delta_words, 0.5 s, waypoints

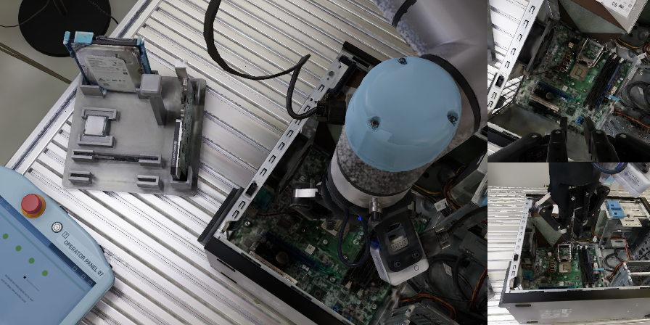R 118 710 153, 1 100 -5, 99 -2 -12, 23. Camera 951, 0 95 30, 100 0 0

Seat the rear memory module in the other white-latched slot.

R left 123 up 5 away 27 tipaway 1 ccw 33 tipleft 1 close 1
